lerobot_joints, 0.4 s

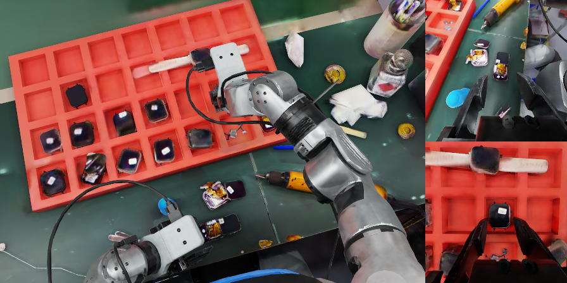R joints -61 -19 31 41 77 55 -39, 393 -93 29, 45 1 -89, 3 -100 0, 42. L joints -1 52 -32 -47 -12 45 -36, 146 27 43, 15 -73 -67, -98 -21 2, 48. Camera 102 14 716, 29 -8 -96, -26 -97 0
{"right_j1.pos": -61.3, "right_j2.pos": -19.2, "right_j3.pos": 30.6, "right_j4.pos": 41.4, "right_j5.pos": 77.1, "right_j6.pos": 55.0, "right_j7.pos": -39.5, "right_grip.pos": 51, "left_j1.pos": -1.0, "left_j2.pos": 51.7, "left_j3.pos": -32.1, "left_j4.pos": -46.9, "left_j5.pos": -11.9, "left_j6.pos": 44.6, "left_j7.pos": -35.8, "left_grip.pos": 58}

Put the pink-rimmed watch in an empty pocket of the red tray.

{"right_j1.pos": -61.5, "right_j2.pos": -19.5, "right_j3.pos": 29.9, "right_j4.pos": 40.6, "right_j5.pos": 78.0, "right_j6.pos": 55.9, "right_j7.pos": -40.6, "right_grip.pos": 48, "left_j1.pos": -1.2, "left_j2.pos": 51.5, "left_j3.pos": -33.1, "left_j4.pos": -45.5, "left_j5.pos": -11.5, "left_j6.pos": 43.3, "left_j7.pos": -35.4, "left_grip.pos": 58}
